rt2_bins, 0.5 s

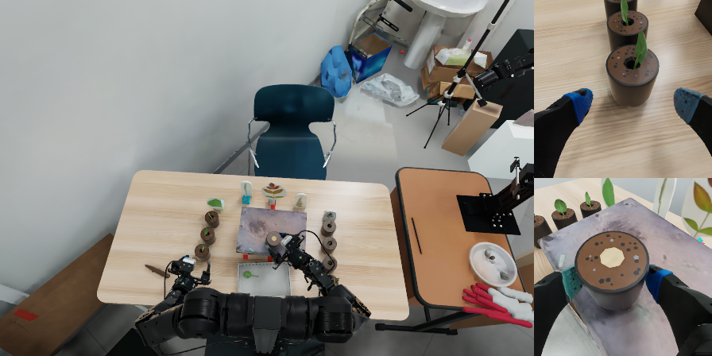R 322 -21 131, 63 73 -29, 76 -65 1, 58. L 255 269 58, 89 -19 -42, -22 -98 -2, 81. Camera -124 15 1309, 52 0 -85, 4 -100 2

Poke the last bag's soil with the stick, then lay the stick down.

0 128 129 128 128 128 128 135 117 147 134 162 151 88 28
